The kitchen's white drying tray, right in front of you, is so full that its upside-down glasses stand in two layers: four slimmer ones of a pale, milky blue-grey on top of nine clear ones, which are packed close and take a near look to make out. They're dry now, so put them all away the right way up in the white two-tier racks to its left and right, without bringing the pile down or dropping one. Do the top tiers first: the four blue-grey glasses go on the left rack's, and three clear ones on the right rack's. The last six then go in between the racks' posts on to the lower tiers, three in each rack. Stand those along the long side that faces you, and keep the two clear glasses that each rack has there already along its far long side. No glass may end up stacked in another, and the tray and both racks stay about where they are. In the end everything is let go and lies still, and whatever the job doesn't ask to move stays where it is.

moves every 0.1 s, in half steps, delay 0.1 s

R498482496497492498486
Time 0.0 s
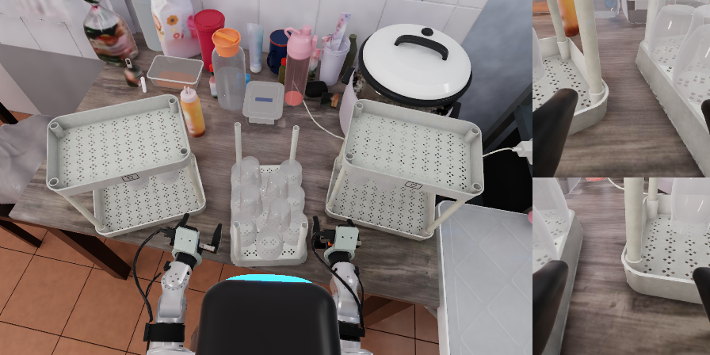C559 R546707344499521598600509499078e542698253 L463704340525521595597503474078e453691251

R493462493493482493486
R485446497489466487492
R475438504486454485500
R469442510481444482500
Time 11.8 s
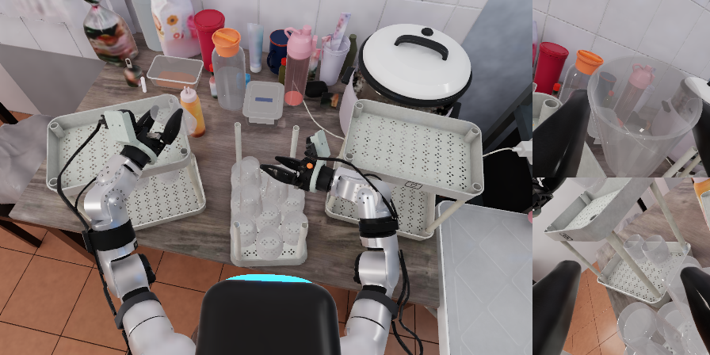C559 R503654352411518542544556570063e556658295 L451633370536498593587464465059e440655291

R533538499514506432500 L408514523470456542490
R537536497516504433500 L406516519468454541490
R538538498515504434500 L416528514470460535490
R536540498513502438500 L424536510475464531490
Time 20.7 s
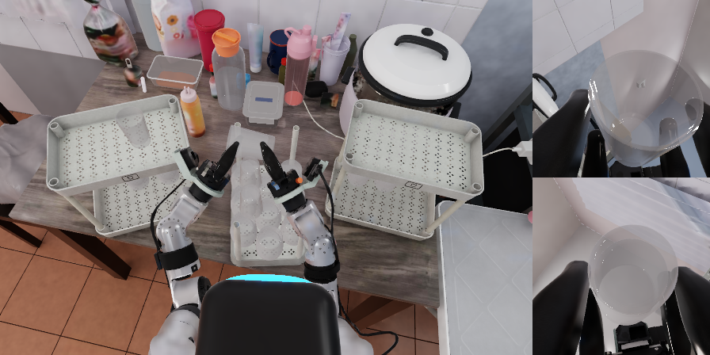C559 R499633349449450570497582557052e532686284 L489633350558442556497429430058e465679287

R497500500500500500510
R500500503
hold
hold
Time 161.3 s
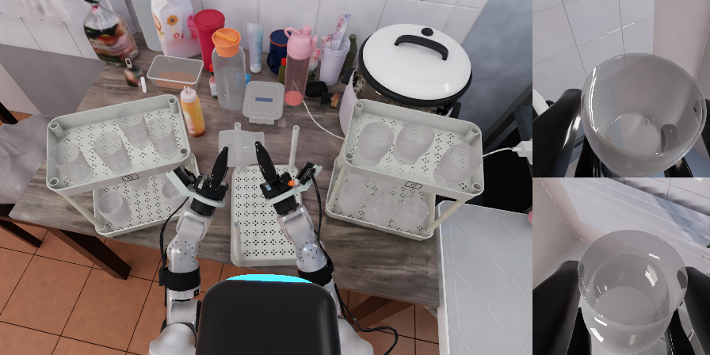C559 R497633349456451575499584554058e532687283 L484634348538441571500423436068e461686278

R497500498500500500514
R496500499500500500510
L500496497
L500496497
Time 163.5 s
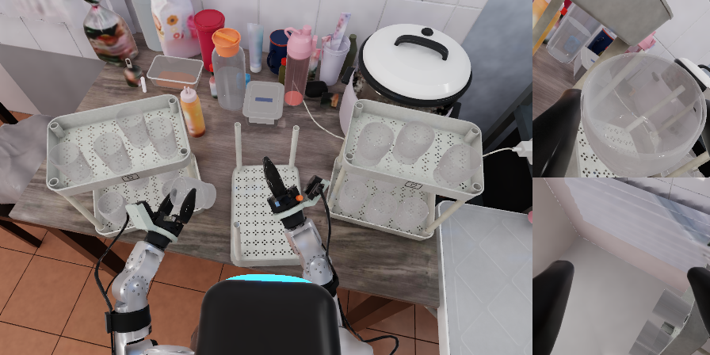C559 R501636343455450574498583555071e534691277 L456671343533498594572437473068e441685258

L409554507477472545490
L407554507476470547490
L410554509477470545490
L413554509476472544490
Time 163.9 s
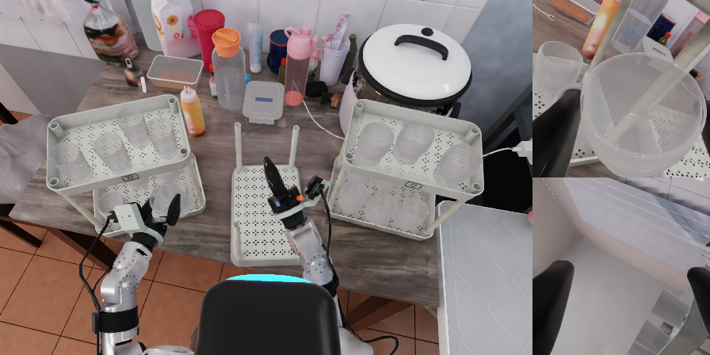C559 R501637343456450575498584555071e534691277 L442682344517520597590457493068e436682257

L419548511480474542490
L424542514481476540490
L430540519483476537490
L432536523486476537490
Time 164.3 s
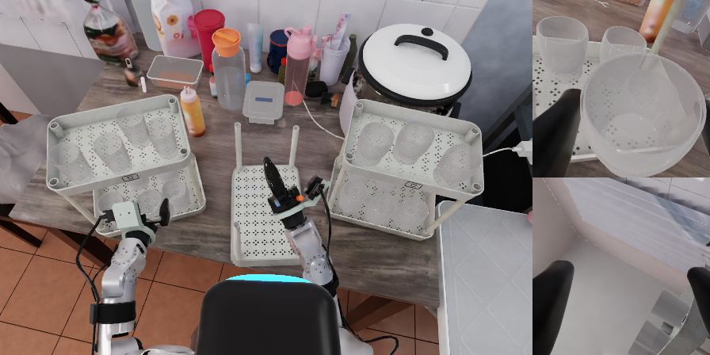C559 R501637343456450574498584555071e534691277 L431692346498536593598480509068e434680260

L444530524489480529490
L451524524493484524490
L464510516497490515490
L474498506501494508490
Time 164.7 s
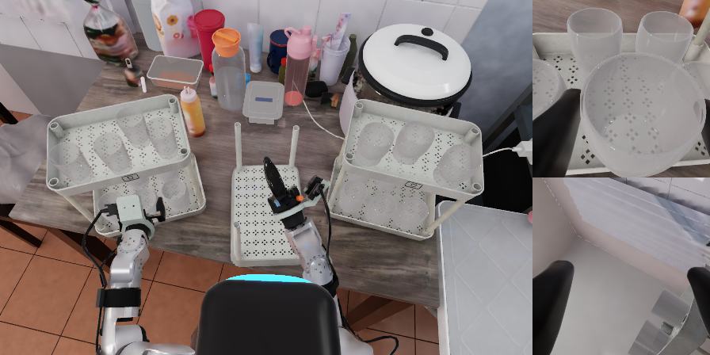C559 R501637343456450574498584555071e534691277 L425699350485542590598497518068e435679265

L483490500503496502490
L483484503506496502490
L484486501505494503490
L483486500505494503490
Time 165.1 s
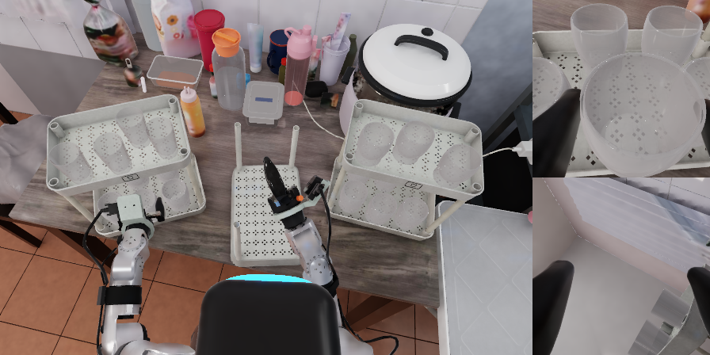C559 R501637343456450574498584555071e534691277 L424700350484543589598498518068e435679266

L484486501503496502490
L492490501
L494494501
hold
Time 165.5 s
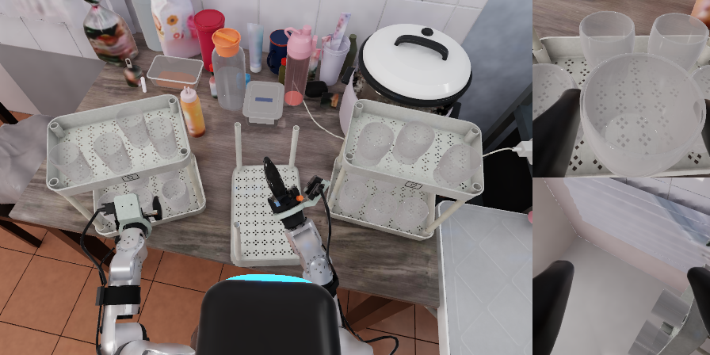C559 R501637343456450574498584555071e534691277 L422699351482541589598499520068e435678266

hold
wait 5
L503504507
L506508516503500500490
L506520519
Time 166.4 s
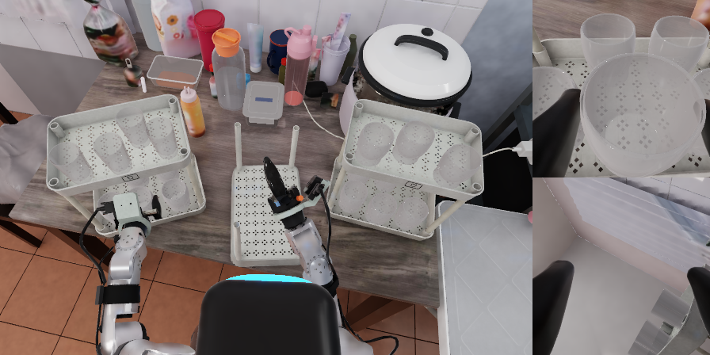C559 R501637343456450574498584555071e534691277 L422698351482541589598499521068e435678267

L507530517503500502490
L505540511
L504544508
L505540506
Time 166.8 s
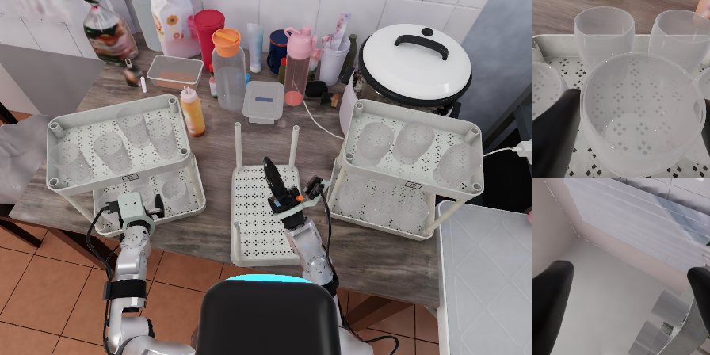C559 R501637343456450574498584555071e534691277 L422703354481540590598499521068e437679269

L507536505
L508524503
L509516501
L509508501
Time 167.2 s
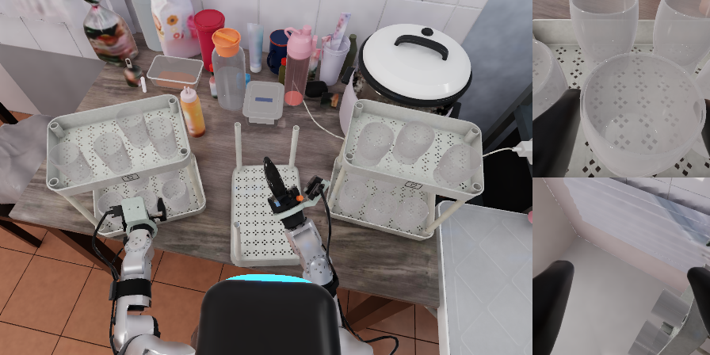C559 R501637343456450574498584555071e534691277 L422709354480540590598499522068e439680270

L509506501
L509506501500502500514
L509506501500502500510
L510508500500502500507
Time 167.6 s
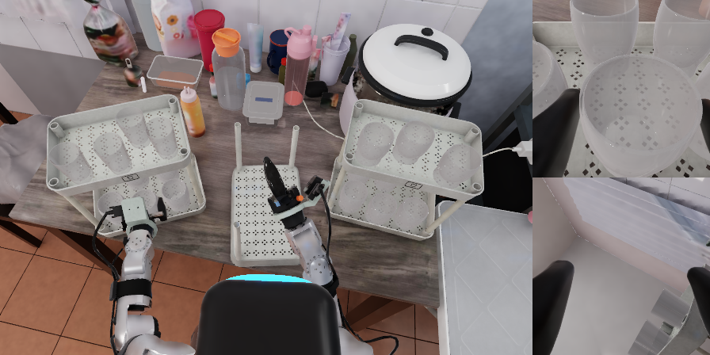C559 R501637343456450574498584555071e534691277 L422708355480538590598499522073e439681270

L510514497
L508512496
L505512496
L506496482
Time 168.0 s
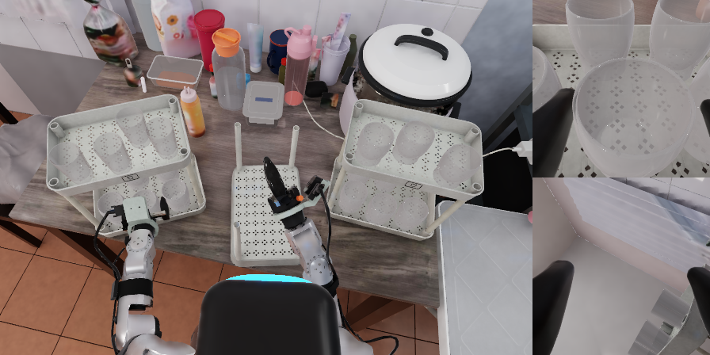C559 R501637343456450574498584555071e534691277 L423709355481537591598499521077e439681270

L506482467
L510466455
L509452457
L510456448501500498500
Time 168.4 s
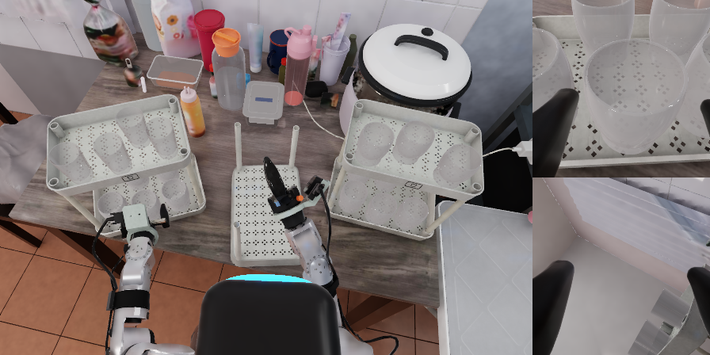C559 R501637343456450574498584555071e534691277 L424707348481539590598500521077e438682263

L510462441
L512470435
L512472435
L506478460
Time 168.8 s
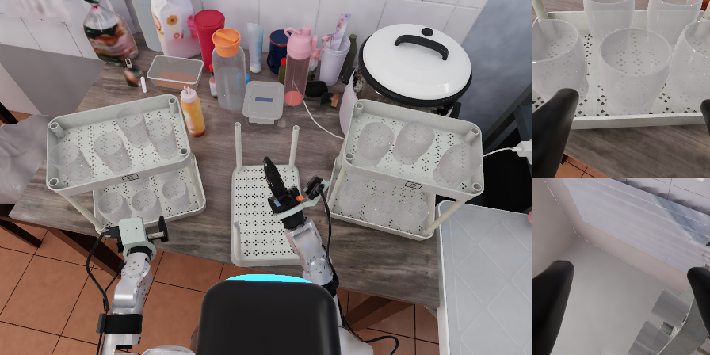C559 R501637343456450574498584555071e534691277 L426703337481540589598500521077e435681253

L502482487
L496490499
L494496498
L494496498
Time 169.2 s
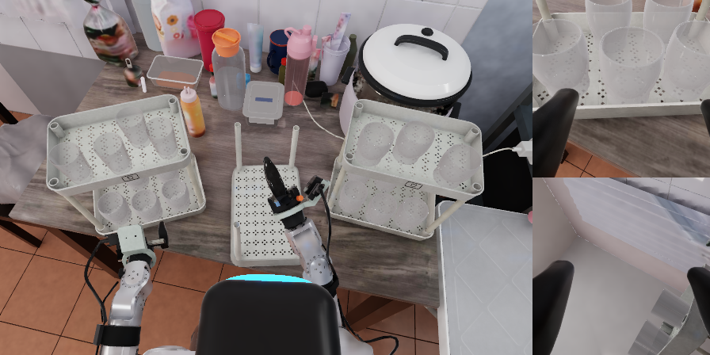C559 R501637343456450574498584555071e534691277 L427701334481539590598500520077e435681249

L494496498
L497498498
hold
hold
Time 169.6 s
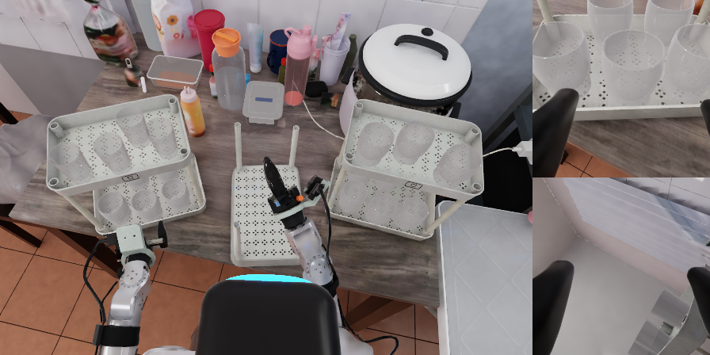C559 R501637343456450574498584555071e534691277 L427700334481539590598500521077e435681249

hold
hold
hold
hold
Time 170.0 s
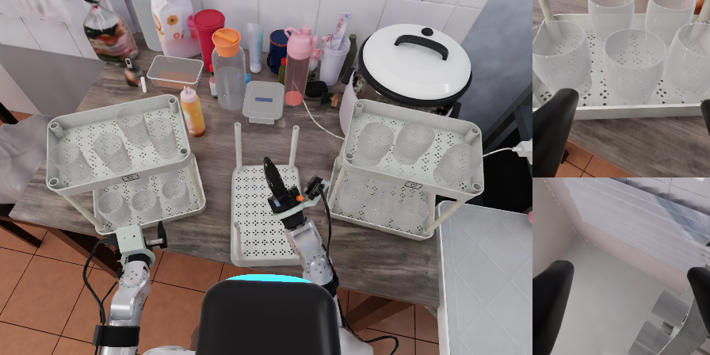C559 R501637343456450574498584555071e534691277 L427700334481539590598500521077e435681249

hold
hold
hold
hold
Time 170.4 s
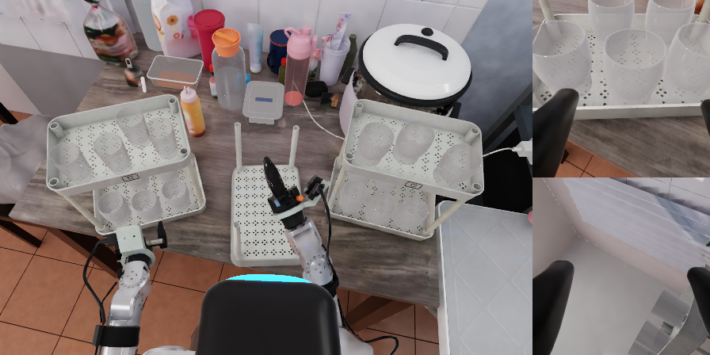C559 R501637343456450574498584555071e534691277 L427700334481539590598500521077e435681249

hold
hold
hold
hold
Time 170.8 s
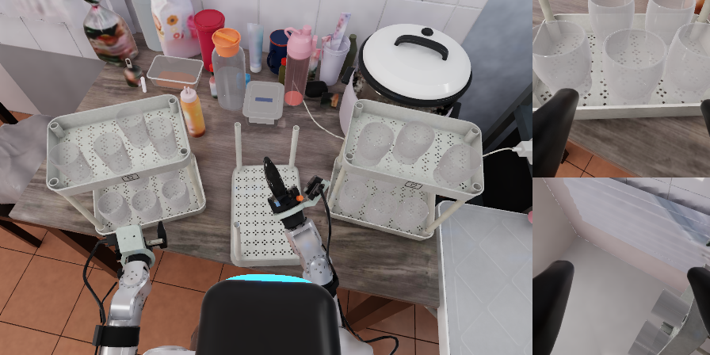C559 R501637343456450574498584555071e534691277 L427700334481539590598500521077e435681249

done
